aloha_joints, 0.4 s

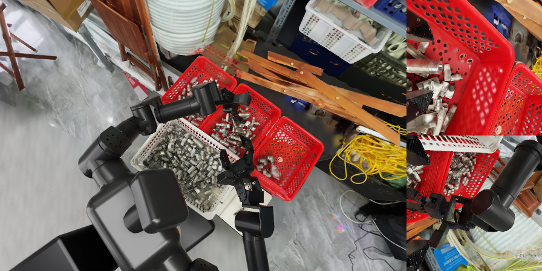R joints -32 -52 48 -132 -4 16 27, 403 50 250, 34 88 -33, 73 -2 69, 78. L joints -34 22 -28 -89 -1 59 -44, 583 120 43, 43 -48 -76, -74 -67 0, 43. Camera 198 -39 1254, 12 16 -98, 80 -60 0
[-0.598, 0.384, -0.483, -1.553, -0.011, 1.028, -0.771, 0.53, -0.551, -0.912, 0.843, -2.307, -0.065, 0.271, 0.469, 0.95]

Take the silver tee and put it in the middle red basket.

[-0.622, 0.456, -0.458, -1.754, 0.002, 1.215, -0.839, 0.54, -0.551, -0.912, 0.843, -2.307, -0.065, 0.271, 0.469, 0.95]
